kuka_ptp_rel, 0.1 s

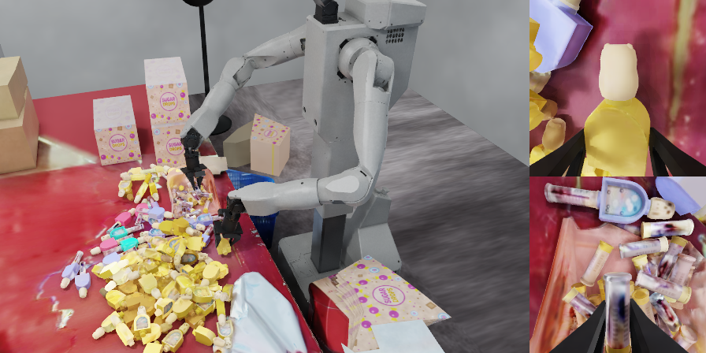R joints -60 -30 90 70 -10 -26 55, 622 -59 113, -2 25 -97, 99 12 1, 20. L joints 25 41 -50 -81 -32 26 55, 581 255 45, 26 -5 -96, -96 2 -26, 52. Torso joints -207. Base. Camera 838 1605 1298, -25 -79 -56, -95 30 0

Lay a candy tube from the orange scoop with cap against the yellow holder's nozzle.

R: GRIP(15.1)
L: PTP_REL {A1 -0.18, A2 0.21, A3 0.00, A4 -0.59, A5 0.00, A6 0.24, A7 0.11}
L: GRIP(48.0)
